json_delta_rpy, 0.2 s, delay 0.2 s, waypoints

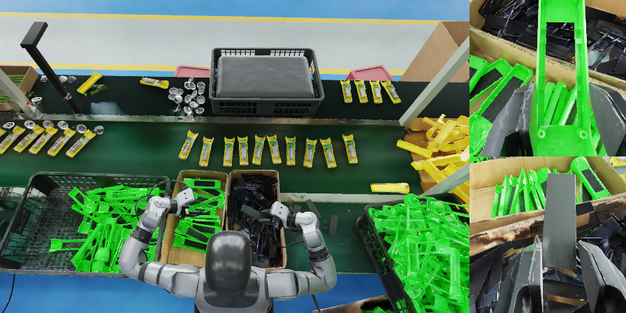R 245 -102 191, 24 85 -46, 96 -28 -1, 28. L 272 134 189, 22 -78 -58, -94 -33 9, 39. Camera -97 0 1197, 51 1 -86, 3 -100 1

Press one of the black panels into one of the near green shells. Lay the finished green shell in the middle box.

{"right": {"position": {"x": 24.7, "y": 91.3, "z": 11.9}, "rotation": {"roll": -7.9, "pitch": 1.9, "yaw": 22.9}, "grip": 0.00}, "left": {"position": {"x": -10.2, "y": -35.8, "z": -24.1}, "rotation": {"roll": 12.0, "pitch": -0.8, "yaw": -11.2}, "grip": 0.00}}
